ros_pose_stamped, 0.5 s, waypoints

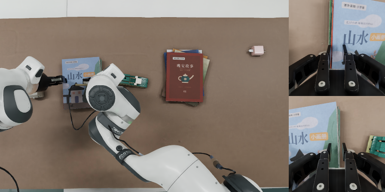R 620 201 65, 35 24 -91, 2 -97 -24, 26. L 613 368 63, 19 -25 -95, 10 -96 28, 26. Camera 455 11 861, 11 0 -99, -1 -100 0
right_pose: {position: {x: 0.6200, y: 0.2007, z: 0.0654}, orientation: {x: -0.977, y: 0.010, z: -0.176, w: 0.123}}
right_gripper: {position: 0.0259}
left_pose: {position: {x: 0.6127, y: 0.3684, z: 0.0634}, orientation: {x: 0.985, y: 0.065, z: 0.089, w: 0.134}}
left_gripper: {position: 0.0259}

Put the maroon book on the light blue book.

right_pose: {position: {x: 0.6295, y: -0.0072, z: 0.0807}, orientation: {x: -0.976, y: 0.029, z: -0.161, w: 0.147}}
right_gripper: {position: 0.0262}
left_pose: {position: {x: 0.6226, y: 0.1626, z: 0.0871}, orientation: {x: 0.974, y: 0.044, z: 0.095, w: 0.199}}
left_gripper: {position: 0.0262}
